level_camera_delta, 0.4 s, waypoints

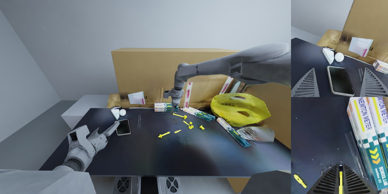R 236 524 541, 0 100 0, 35 0 94, 7. L -221 426 324, 4 39 92, 93 -34 11, 119. Base. Camera 578, 0 55 83, 100 -1 0

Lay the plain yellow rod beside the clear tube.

R454488476499456500496 L500500500500500500499 B500500500
